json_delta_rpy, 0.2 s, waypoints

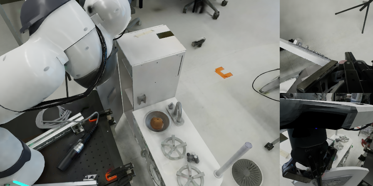R 420 499 425, -33 25 -91, 26 95 16, 0. Camera 312 -354 1029, 21 58 -78, 94 -34 0

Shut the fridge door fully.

{"arm": {"position": {"x": 34.2, "y": -45.2, "z": -11.2}, "rotation": {"roll": -2.0, "pitch": -10.1, "yaw": 4.6}}}
